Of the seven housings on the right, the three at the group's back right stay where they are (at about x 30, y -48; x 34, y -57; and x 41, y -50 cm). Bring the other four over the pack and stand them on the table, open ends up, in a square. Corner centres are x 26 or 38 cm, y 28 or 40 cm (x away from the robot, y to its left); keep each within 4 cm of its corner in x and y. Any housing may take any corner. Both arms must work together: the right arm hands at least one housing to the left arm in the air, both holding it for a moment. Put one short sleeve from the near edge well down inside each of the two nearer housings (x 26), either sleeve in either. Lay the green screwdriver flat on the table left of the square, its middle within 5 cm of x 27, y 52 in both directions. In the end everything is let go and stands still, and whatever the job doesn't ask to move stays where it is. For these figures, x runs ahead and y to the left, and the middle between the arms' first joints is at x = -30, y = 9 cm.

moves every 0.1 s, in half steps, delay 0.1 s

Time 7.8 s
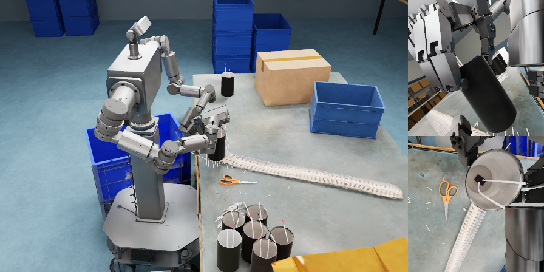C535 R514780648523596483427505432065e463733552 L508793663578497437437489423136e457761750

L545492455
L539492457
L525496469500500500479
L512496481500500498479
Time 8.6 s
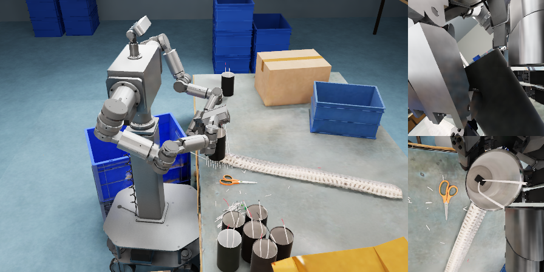C535 R514780648523596483427505432065e463733552 L516792653578497437437489423082e466754742

L500498498500500500488
L500500500500500500493
L500500500500500500494
L500500500500500500494
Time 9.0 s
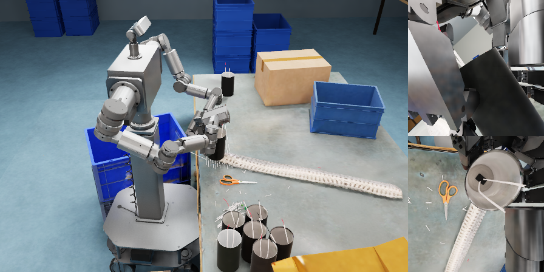C535 R514780648523596483427505432064e463733552 L516792653578497437437489423075e466754741

R500500498500500500514 L500500500500500500504
R500498498500500500507
R500498498500500500526
R500498496500500500524
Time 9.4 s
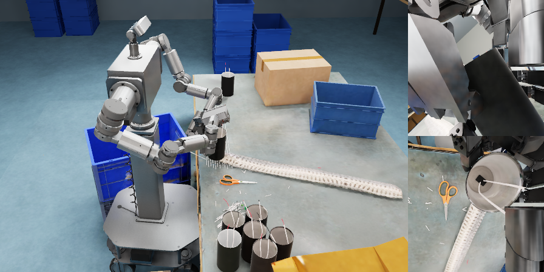C535 R514780648523596483428505431088e463734551 L516792653578497437438490423074e466754741

R497486492506500499530
R497476490512500499521
R496458480524504497506 L505500507500498500500
R494446468534508496500e454552451 L512500513500494500500
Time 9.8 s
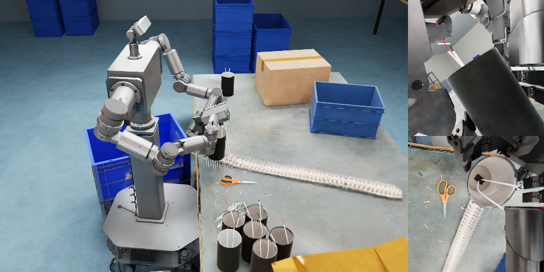C535 R513773646525597493427514433119e460736546 L516792653578497438438489423074e465755742

R507462441522522499500e447548442 L539498540498476498500
R524480415510534503500 L562496567496462498500
R534496391502542504500 L577496588498454498500
R542508374495552507500 L586496597498446498500
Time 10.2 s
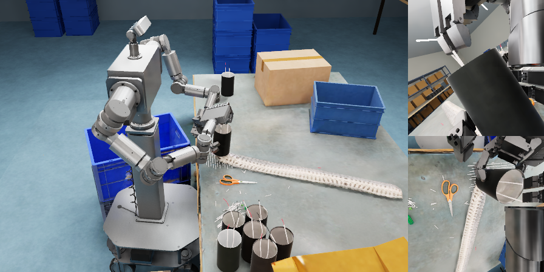C535 R518768629523597498414520453119e449743532 L528791666591496459459488409074e459759746

R543510368493554507500 L588504599496446496500
R543510368493552507500 L587514595496450496500
R543510368493552507500 L587526591498452498500
R545510368493552507500 L591532590498452498500
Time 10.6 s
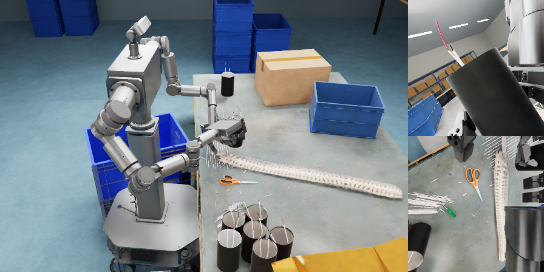C535 R528769601514598486401513492119e440741518 L549793687600492498497486401074e454763748

R542516378493548505500 L588536584496452500500
R539522383493542505500 L588536584496454500500
R540528379495542505500 L582532581496460500500
R542532376495542505500 L579528575498466498500
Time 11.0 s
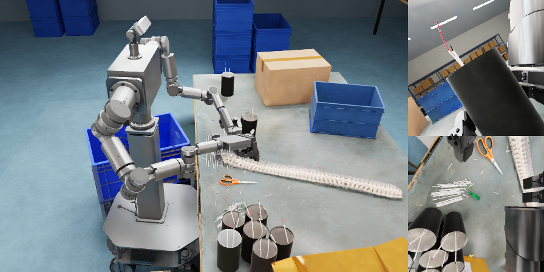C535 R537774574504597478404510526119e436736511 L568801706594492533531484406074e456762746

R542534374495542507500e500480486 L572522568498472498500
R544530374495542507500e511478491 L561524559498478500500
R541528383495540505500 L561520557498478500500
R538526393496538504500 L561518557498478500500
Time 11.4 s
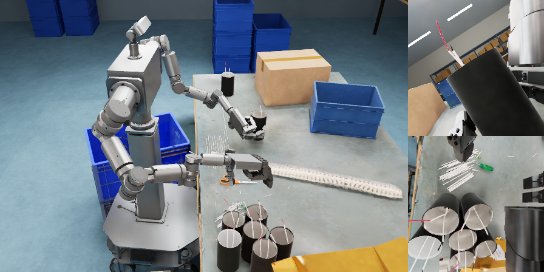C535 R546781547491596475417506555119e437733510 L583805719586492550548482414074e465757745

R527520422496526504500 L545512543498486500500
R518512448496518502500 L527508525498492500500
R509506477498508500500 L514504513
R504502496 L504500504
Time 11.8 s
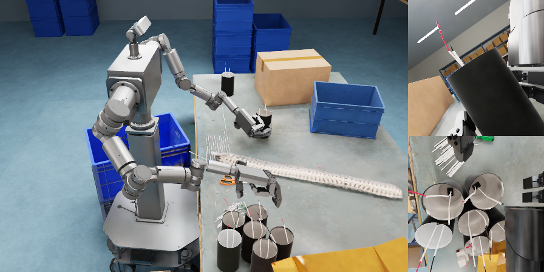C535 R550785534485596475426506567119e439733511 L589808726582492557555482418074e472753746

hold
hold
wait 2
R500508496 L500504500
R501516492 L500508500
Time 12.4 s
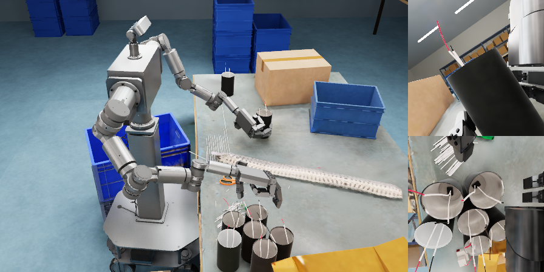C535 R551785534486596475425506566119e439734512 L589808726582491556554481418074e473752746

R500534486 L500514500
R500548482 L500520500
R501548478 L498518500498498502514
R502548482 L498512500498498502507
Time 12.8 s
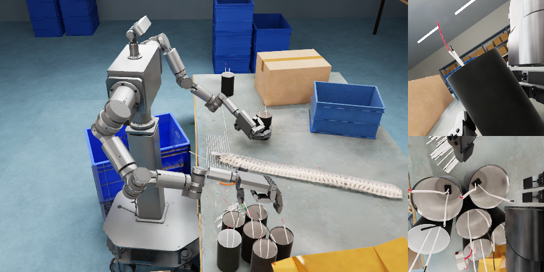C535 R551793531486596475425507566119e438739515 L589811726582492557555481418080e474751746

R507532487502502500480 L498504502500500500521
R507518493502502500480 L496502502500500500519
R505510495498500500470 L490496497500500500526
R506502499500500500476 L483488492500500500519
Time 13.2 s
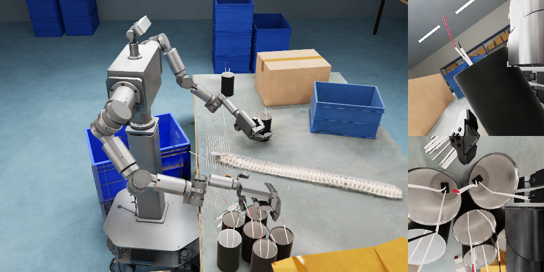C535 R553798529486596475426506567082e437744519 L589811727581491558556481419115e472752745

R504498500500500500476 L468478482502500500505
R502498500500500500479 L454472471
R500488500500500500488 L450470470
R500478502500500500494 L450470470
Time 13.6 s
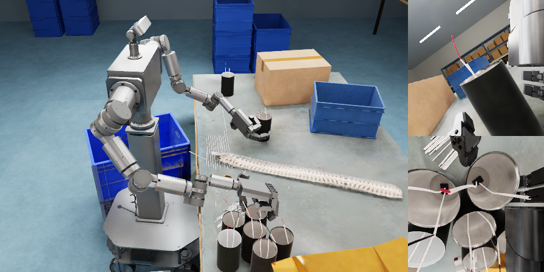C535 R553798530485596476426505566065e438744519 L581805722581491558556482419121e462758742

R498482504500500500495 L461476478
R498486502500500500495 L474484485
R500490500500500500505 L489494491
hold
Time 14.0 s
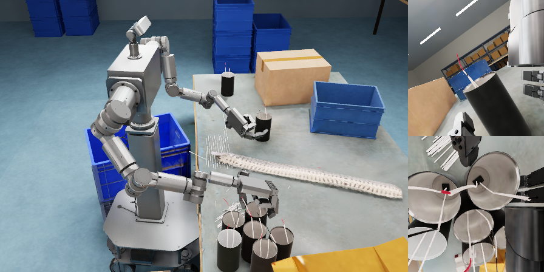C535 R552795530485596476426506567065e438741516 L575801718581491557555482419121e454761740

hold
hold
hold
R497494510 L485494490500508500500
R495490523 L472488481500514500500
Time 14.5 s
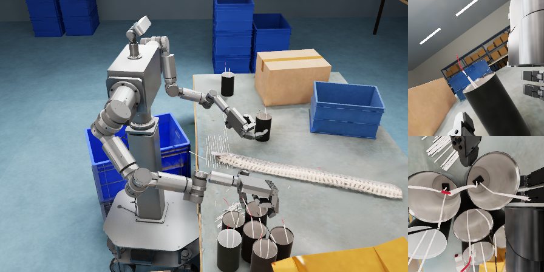C535 R552794531486596475426506567065e439740516 L573801716583491555553481417121e453762741

R487482548500498500500 L447478464502528500506
R482474569500494500500 L425470446502540502506
R474474588502480502500 L410460434502548502510
R468476606500468502500 L401460431504552502508
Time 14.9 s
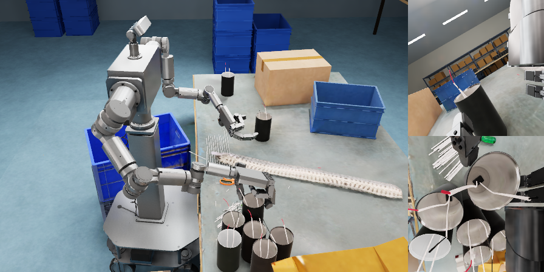C535 R548789545487596475421505561065e439737514 L558794705595492530528483406132e448765746

R461478619500458500500 L402472433506552501500
R458480624500452500500 L406482434504548500500
R458482624500452500500 L406494432502548500500
R458482624500450500500 L403504431504552502500
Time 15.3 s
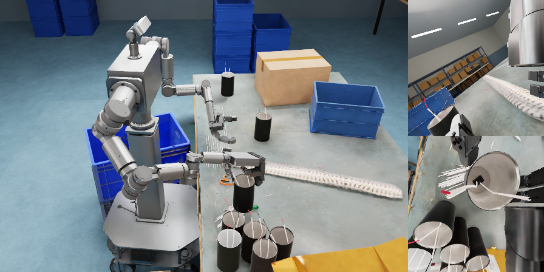C535 R539785571496596471405505531065e440735514 L536790690599492491490486402135e446766752

R456480628500448500500 L399508427504554504500
R453478636502446500500 L394508424504556504500
R457478632500450500500 L401508429504550502500
R459478630500450500500 L412506434502546502500
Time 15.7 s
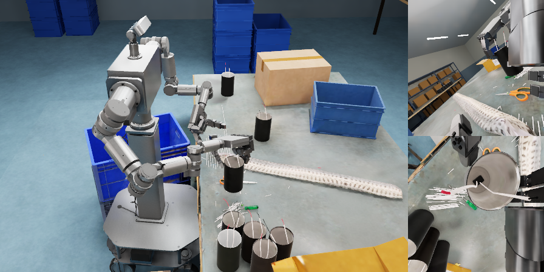C535 R530781600507596472400505491065e446736519 L514792674587495452451489413135e450765754

R461484619500452498500 L438504453502534502500
R463490617502456500500 L463502472502520500500
R463496615502456500500e537516578 L482500486500508500500
R465498611500458500500e534514587 L496500496
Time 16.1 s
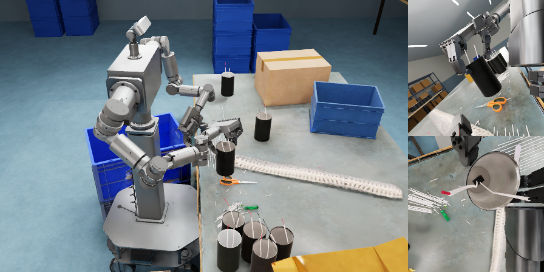C535 R521778625517596477410505457065e455736532 L504793667577496437437489423135e453764753

R468502604500460500500
R469504598500462500500
R476500573500474500500
R485500548500484500500
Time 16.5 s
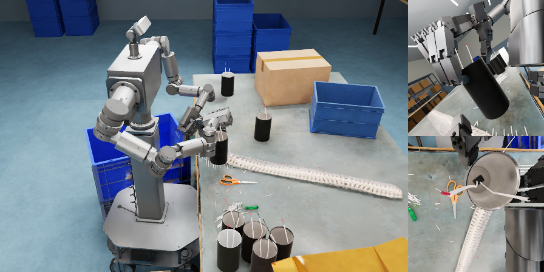C535 R514779645523596482425505434065e461736548 L504793667577496437437489423135e453764752

R493500525500490500500
R500500504
hold
hold
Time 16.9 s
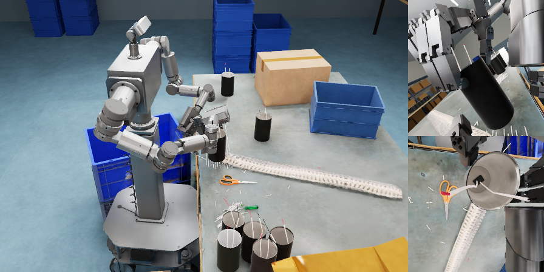C535 R514779648523596482427505431065e462735553 L504793667577496437437489423135e454763752

hold
L505500493
L511500487
L523498475
L534498464
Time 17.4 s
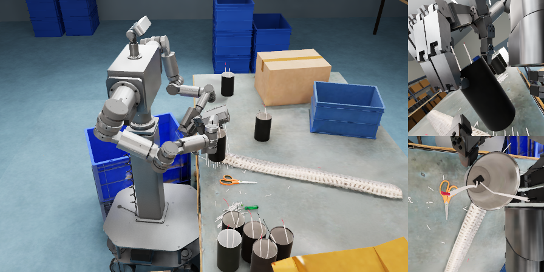C535 R514779648523596482427505431065e462735553 L507793664578497437437489423135e456762750

L539498457
L541498455
L534496462500502500492
L527498469500502500492
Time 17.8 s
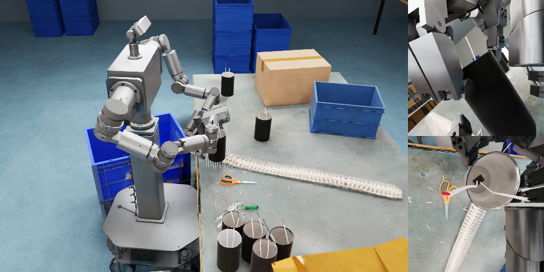C535 R514779648523596482427505431065e462735553 L515793655577496436436489424131e463756744

L514498480500500500478
L503498490500500500480
L499500494500500500467
L498500496500500500472
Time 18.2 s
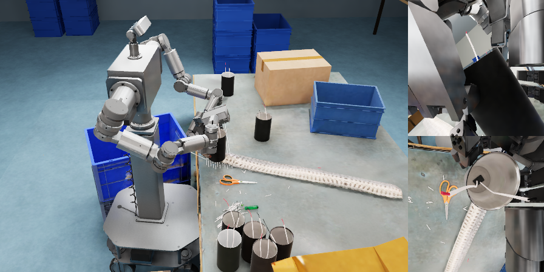C535 R514779648523596482427505431065e462735553 L517793652577497437437489423094e467753741

L498500498500500500475
L500500498500500500482
L500500500500500500490
L500500500500500500494
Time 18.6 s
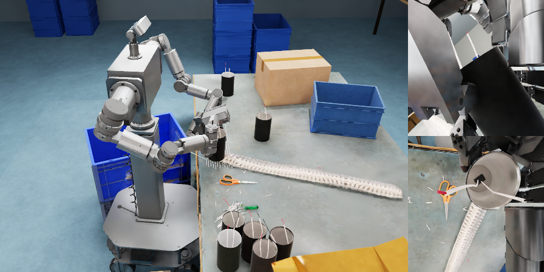C535 R514779648523596483427505432065e462735553 L517793652578497437437489423074e466753741

L500500500500500500494
L500498500500500500494
R500500500500500500514 L500500500500500500504
R500500498500500500507
R500500498500500500529
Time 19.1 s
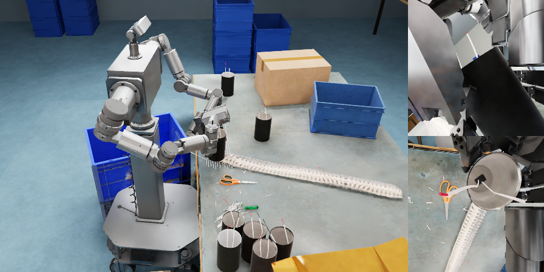C535 R514779648523596482428505431076e462736553 L517793652578497437437489423074e466753741

R500500496500500500527
R497486492508500499529
R495472491516502500519
R493456473526504499505 L502500502
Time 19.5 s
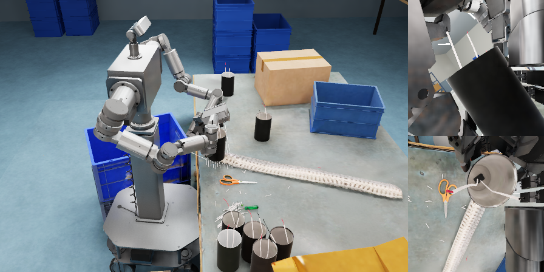C535 R514776647524596488427510432119e460738548 L517793652578497437437489423074e466753741

R489444455534506496500 L502500504
R497466420520516500500e443540428 L523496527498486500500
R505492389504524504500e442526418 L544494549498472498500
R511504370496528502500 L565494577498460498500
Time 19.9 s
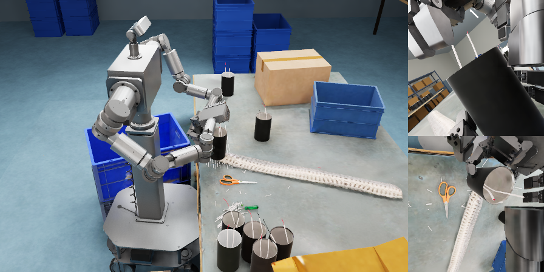C535 R513768631525597500421520443119e450744535 L521792657583496445445488417074e463756743

R510510364492530503500 L580492595498454498500
R510510362493530505500 L581498591498452498500
R510508362493530505500 L582502583498454498500
R512510360493530505500 L597514569496450498500
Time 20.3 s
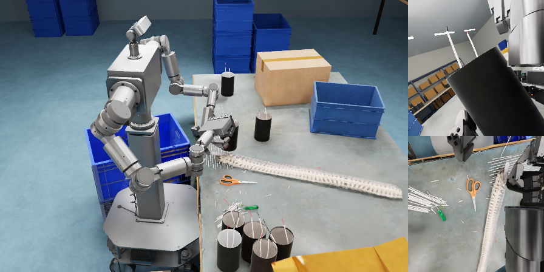C535 R515769602520597491409515461119e437743518 L539791676597494478478487403074e457761747

R510514362493530505500 L607528556496446498500
R510520364492528503500 L606532548496446498500
R509524368492524503500 L603534540496448498500
R508530362495526505500 L595540537498454500500
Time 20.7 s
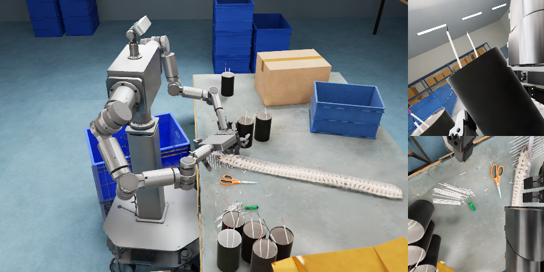C535 R518773573515597481403511480119e425740508 L563798688598492520518484403074e458759742

R509534356495526505500 L585542534496460500500
R510534358493526505500 L574536532496464498500
R509530368495526505500 L560538529498470502500
R508530374495524505500e486502498 L543524519498480502500
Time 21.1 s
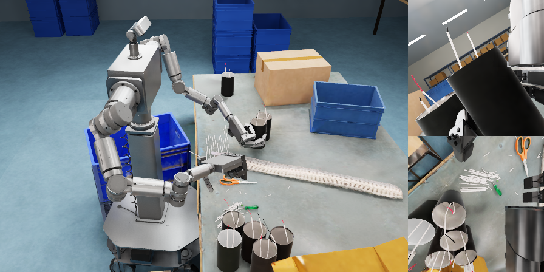C535 R520780543508597475400508499119e417738504 L580806695589491546544483412074e466752735

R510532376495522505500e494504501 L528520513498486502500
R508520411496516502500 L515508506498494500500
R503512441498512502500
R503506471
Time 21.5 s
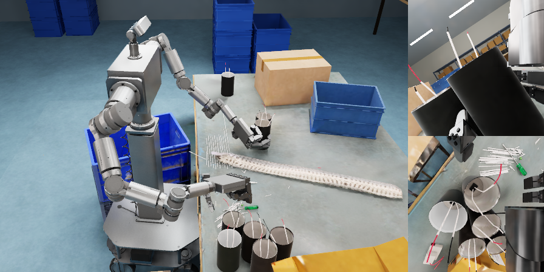C535 R521785523501596471401505511119e416738504 L584808697585492551549482415074e472747734

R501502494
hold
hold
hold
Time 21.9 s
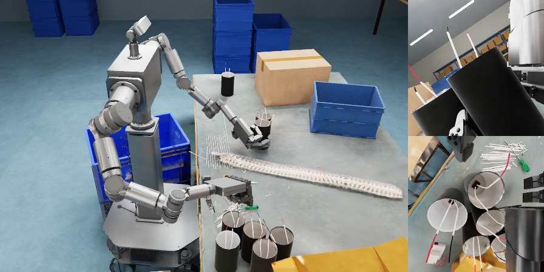C535 R521786521501596471401505512119e416738504 L584808697585492551549482415074e472747734

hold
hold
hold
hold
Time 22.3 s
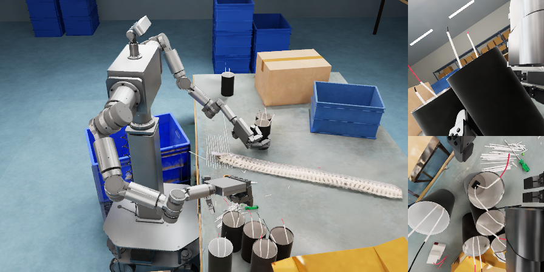C535 R521786521501596471401505512119e416738504 L584808697585492551549482415074e472746734

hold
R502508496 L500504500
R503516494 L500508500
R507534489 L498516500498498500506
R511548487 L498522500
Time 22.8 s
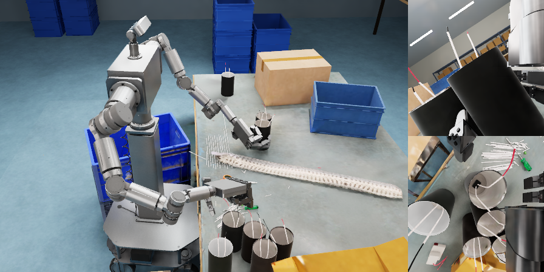C535 R522790520501596471401505512119e418740505 L584809697586491551549481415074e474745734

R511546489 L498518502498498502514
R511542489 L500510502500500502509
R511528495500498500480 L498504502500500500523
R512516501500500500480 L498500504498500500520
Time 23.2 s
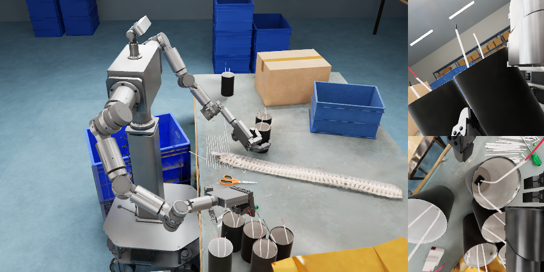C535 R524798517501596471401505512106e422742508 L584811697585491551549481415096e476744734

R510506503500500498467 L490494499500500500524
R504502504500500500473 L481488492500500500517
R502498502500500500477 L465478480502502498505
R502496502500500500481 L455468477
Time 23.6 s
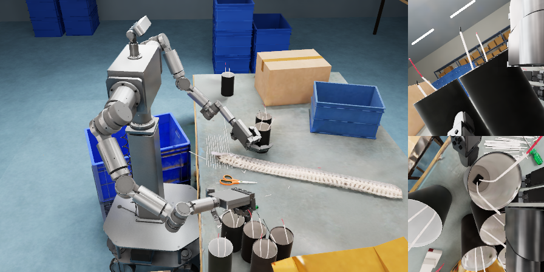C535 R526799517501596471401505512072e424743509 L580809697585492552550481416121e467750734

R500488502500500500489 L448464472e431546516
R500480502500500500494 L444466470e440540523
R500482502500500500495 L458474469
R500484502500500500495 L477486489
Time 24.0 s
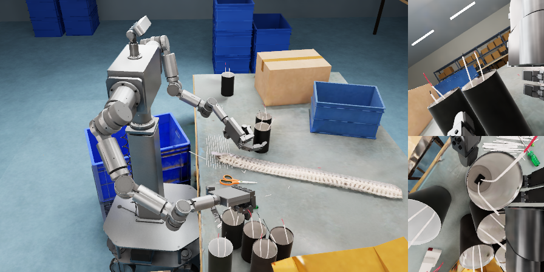C535 R526796519501596471401505512065e423742509 L569802690586491551549481415121e455757735

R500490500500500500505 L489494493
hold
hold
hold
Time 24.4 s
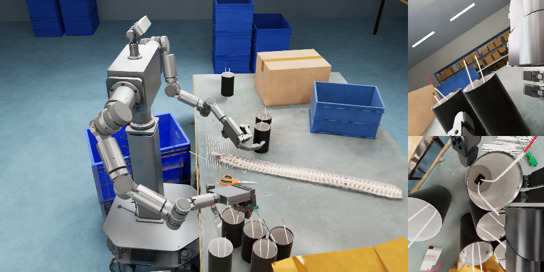C535 R526795519501596471401505512065e422742508 L568801690585491551549481415121e452759736

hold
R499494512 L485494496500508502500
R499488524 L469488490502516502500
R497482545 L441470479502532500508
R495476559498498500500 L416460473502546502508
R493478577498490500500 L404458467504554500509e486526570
